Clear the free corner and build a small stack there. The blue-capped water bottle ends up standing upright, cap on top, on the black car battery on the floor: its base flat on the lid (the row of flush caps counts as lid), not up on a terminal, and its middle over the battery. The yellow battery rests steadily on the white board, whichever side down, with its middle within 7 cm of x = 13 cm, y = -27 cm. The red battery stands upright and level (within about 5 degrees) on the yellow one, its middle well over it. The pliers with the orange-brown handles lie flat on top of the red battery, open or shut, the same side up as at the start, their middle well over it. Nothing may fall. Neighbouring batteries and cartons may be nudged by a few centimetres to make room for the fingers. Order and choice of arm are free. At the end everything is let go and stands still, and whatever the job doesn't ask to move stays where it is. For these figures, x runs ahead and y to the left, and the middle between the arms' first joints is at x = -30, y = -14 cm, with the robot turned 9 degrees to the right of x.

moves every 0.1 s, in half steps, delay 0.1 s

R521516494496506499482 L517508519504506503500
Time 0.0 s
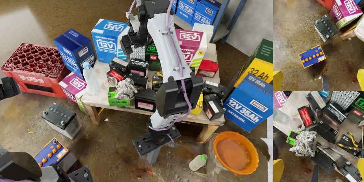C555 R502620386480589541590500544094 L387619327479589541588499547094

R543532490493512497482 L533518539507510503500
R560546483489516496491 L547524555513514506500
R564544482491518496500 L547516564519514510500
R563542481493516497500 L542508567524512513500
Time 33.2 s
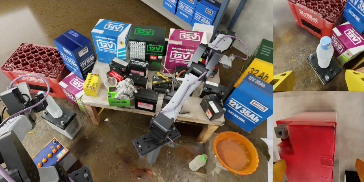C555 R609692427506597522479523405088 L383666353464559572589500545064

R505494515505498495500
R505500515505500495500
R504506513
R502512513
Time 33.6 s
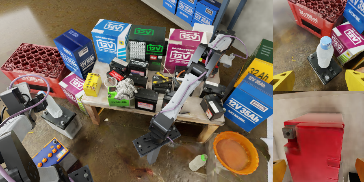C555 R610692428507597524480525405088 L383666353464559572589500545064

R500518510
R499524508
R497526507
R497524506
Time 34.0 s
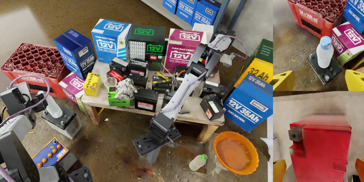C555 R611692430509596526480527406088 L383666353464559572589500545064

R497518504
R497512504
R497508504
R497508504
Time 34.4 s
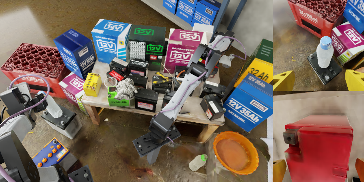C555 R611694430508596525480526406088 L383666353464559572589500545064

R497508504
R498508502
R498508500
R498506498
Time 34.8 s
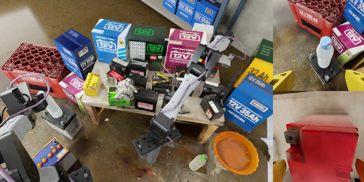C555 R610694431509596525480526406088 L383666353464559572589500545064

hold
hold
R500496500
R502494500
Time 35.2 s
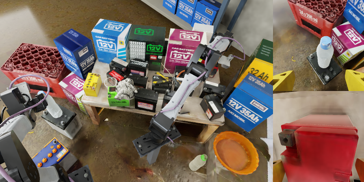C555 R610695430508597525480526405088 L383666353464559572589500545064

R502494500
R502494500
R502494500
R502496500
R500496500
R502496500500500500460
R502496502500500500460
R502496500500500500460
R500496500500500502460
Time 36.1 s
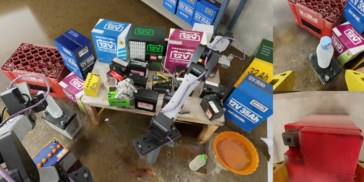C555 R610695431509596525480526406072 L383666353464559572589500545064

R500496500500500502460
hold
R509486498
R515476495
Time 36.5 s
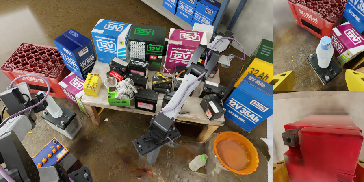C555 R610695431508597525480526405072 L383666353464559572589500545064

R518464489
R519452487
R519428477
R520404469
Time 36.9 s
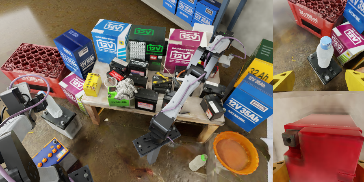C555 R611695431506597523481524405072 L383666353464559572589500545064

R521378463505500495490
R523354464508500491490
R525358484514500488490
R526344503523498484490
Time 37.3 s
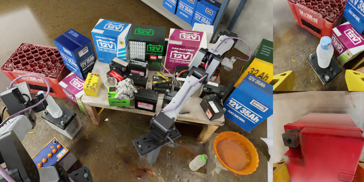C555 R610693421501599512478512403072 L383666353464559572589500545064

R524356523530496481490
R521350520530496481490
R514364523527496485490
R514364523528496483490
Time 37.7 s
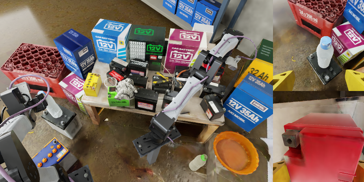C555 R612688418501599512477512403072 L383666353464559572589500545064

R515374529530496483490
R515388529528496483490
R513396527527496485490
R515398527527496485490
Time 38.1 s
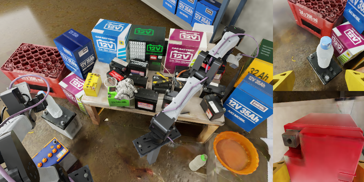C555 R612684418502599512478513403072 L383666353464559572589500545064

R517400530527496485490
R513410529525498486490
R510424522519498487490
R507434516514500488490
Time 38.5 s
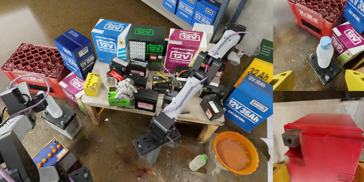C555 R613680420503598518479518404072 L383666353464559572589500545064

R508438512512500490490
R510444510512500490490
R508456510510500492490
R507478507505500495490
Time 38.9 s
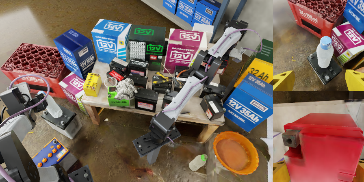C555 R613673421507597522480523405071 L383666353464559572589500545064

R505502507
R507518505
R506520503
R506520503
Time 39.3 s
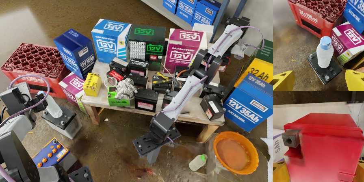C555 R613670422509597524481525405071 L383666353464559572589500545064

R506520503
R504520503
R504520503
R502520500
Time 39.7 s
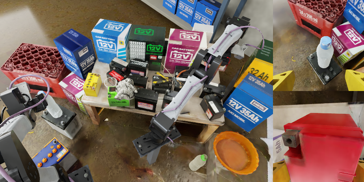C555 R614669422509596525481526405071 L383666353464559572589500545064

R502520500
R500520498
R500518498
R500518498
R500514498
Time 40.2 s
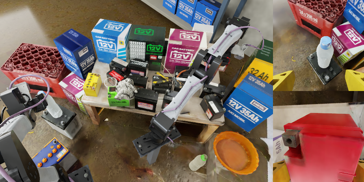C555 R614670422509596525481526405071 L383666353464559572589500545064

R500508500
hold
R500496498
R500496498
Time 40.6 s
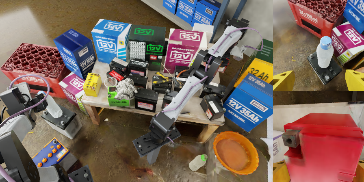C555 R614672422508597524481525405071 L383666353464559572589500545064

R500496498
R500496500
R494482477
R488468455500496500490
R480454433
R477428416502494498490
R482388421511492494490
R489372439519488487490
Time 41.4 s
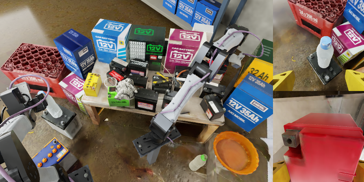C555 R610676411502599516480516403071 L383666353464559572589500545064

R468378445518484489490
R442400442513480496490
R417428446506478503490
R399448455502474509490
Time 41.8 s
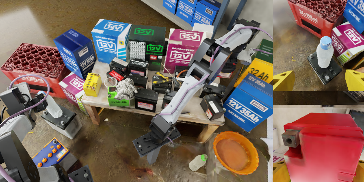C555 R610660402509597523485524404071 L383666353464559572589500545064

R392460470502472509490
R386464481505470507490
R382466490505470507490
R380468498507470505490
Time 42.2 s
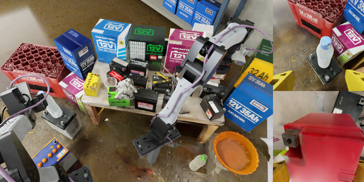C555 R597657396505598522495522403071 L383666353464559572589500545064

R386472501507470505490
R387476497505472505490
R389482494503472507490
R390486492503474507490
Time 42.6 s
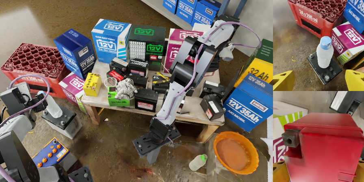C555 R581653397502597524509523403071 L383666353464559572589500545064

R392486492503474507490
R392488490500474508490
R392488492500474508490
R390492488500474508490
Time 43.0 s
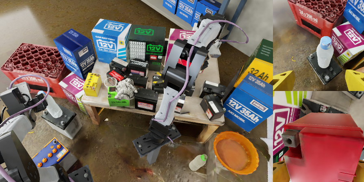C555 R567651397500597525522524405071 L383666353464559572589500545064

R387496483498476510490
R390496481496476509490
R393496484496478509490
R395498483494480509490
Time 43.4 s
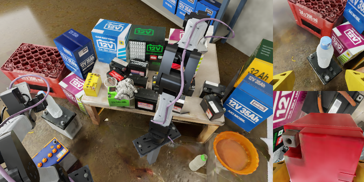C555 R552648398496597526536525410071 L383666353464559572589500545064

R396500481494480509490
R396502479492480509490
R398504477490480508490
R400506477491480506490
